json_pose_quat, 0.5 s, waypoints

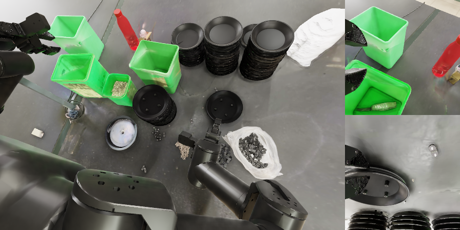R 366 -313 26, 79 -5 -62, 62 -3 79, 12. L 436 417 338, 53 23 -82, -64 -53 -56, 38. Camera 108 -324 857, 27 26 -93, 30 -94 -18
{"right": {"position": [0.366, -0.313, 0.026], "rotation": [0.320, 0.654, 0.617, 0.299], "gripper": 0.012}, "left": {"position": [0.436, 0.417, 0.338], "rotation": [0.232, -0.851, 0.428, -0.194], "gripper": 0.038}}

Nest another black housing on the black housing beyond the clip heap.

{"right": {"position": [0.357, -0.314, 0.033], "rotation": [0.319, 0.649, 0.622, 0.300]}, "left": {"rotation": [0.233, -0.851, 0.429, -0.195], "gripper": 0.039}}
